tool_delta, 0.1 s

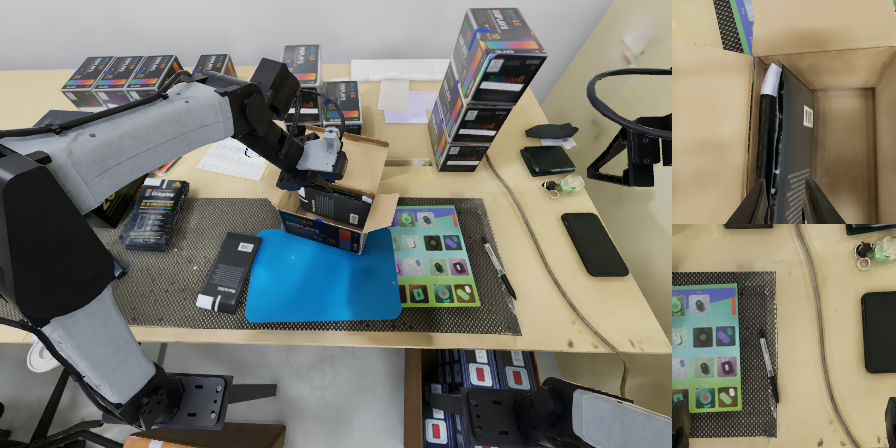R 360 260 223, 2 89 45, 100 0 -3, 98. L -31 421 342, 60 80 2, -27 23 -93, 19. Camera 563, -3 86 51, 100 3 0

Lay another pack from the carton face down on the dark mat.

R500500500500500500501 L495489518500492510499
